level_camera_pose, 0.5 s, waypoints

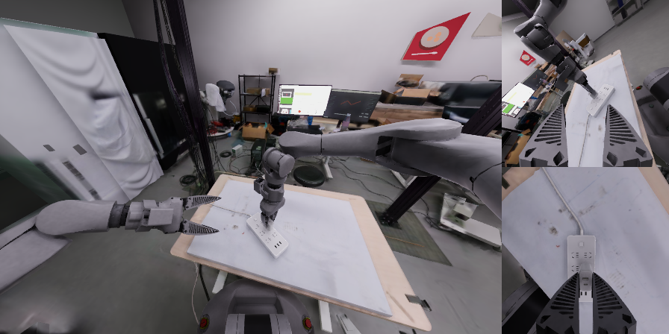R 82 580 371, 0 100 0, 79 0 62, 29. L -121 424 301, 82 46 35, -1 61 -79, 98. Base. Camera 673, 0 59 81, 100 0 0
R521645343500600500579500562029 L470606325582546535499561421098 B500500500

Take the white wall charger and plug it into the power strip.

R520646343499600499578501562000 L470606325582546535499562421100
